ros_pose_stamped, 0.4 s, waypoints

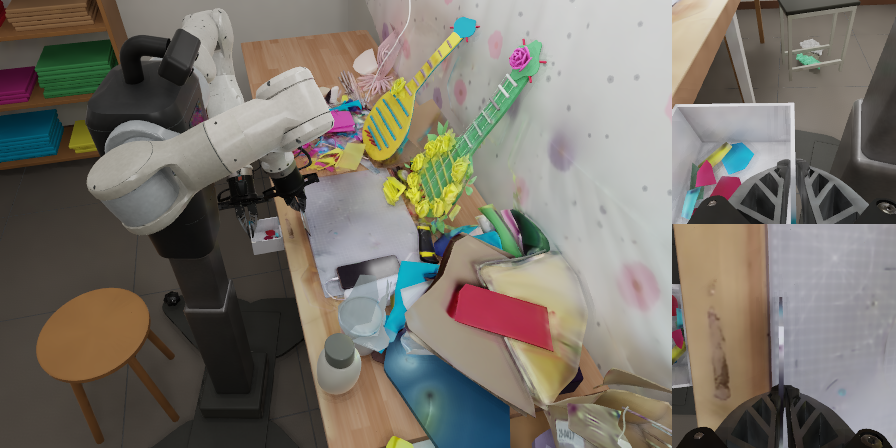R 246 116 65, 26 4 -97, 95 15 26, 2. L 99 128 -22, 13 -78 -61, -98 -17 0, 3. Camera 288 -803 945, 4 70 -71, 100 -6 0
right_pose: {position: {x: 0.2456, y: 0.1162, z: 0.0654}, orientation: {x: 0.642, y: 0.755, z: 0.100, w: 0.084}}
right_gripper: {position: 0.0018}
left_pose: {position: {x: 0.0994, y: 0.1279, z: -0.0216}, orientation: {x: 0.688, y: -0.577, z: 0.336, w: 0.284}}
left_gripper: {position: 0.0028}

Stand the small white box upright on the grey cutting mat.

right_pose: {position: {x: 0.2601, y: 0.1123, z: 0.0701}, orientation: {x: 0.722, y: 0.682, z: 0.113, w: 0.028}}
right_gripper: {position: 0.0000}
left_pose: {position: {x: 0.0928, y: 0.1350, z: -0.0087}, orientation: {x: 0.689, y: -0.577, z: 0.335, w: 0.282}}
left_gripper: {position: 0.0000}
